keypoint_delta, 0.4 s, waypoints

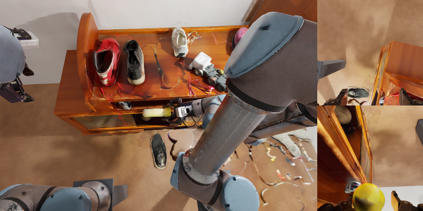R 47 798 316, -82 57 7, -8 0 -100, 63. L -372 429 250, -4 100 -1, -28 0 96, 87. Camera 1420, 2 91 41, 100 -2 0

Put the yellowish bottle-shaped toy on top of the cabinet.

R534417514495479492489479573 L500500500499500504501500496
